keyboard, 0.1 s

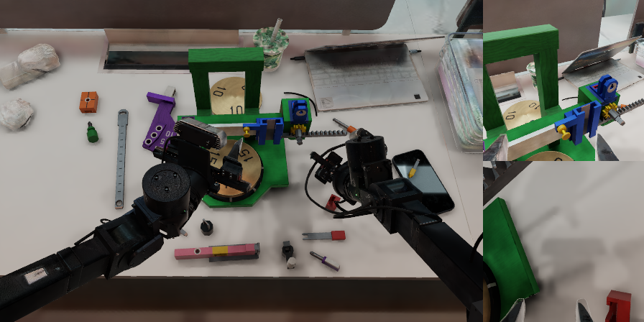R 193 757 382, -16 80 59, 80 45 -40, 34. L -29 591 365, 42 19 89, 91 -4 -42, 55. Camera 862, 1 88 48, 100 -1 0

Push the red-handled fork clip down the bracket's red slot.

R> d7 f9 s11 k6 e4 j3 L> a1 x1
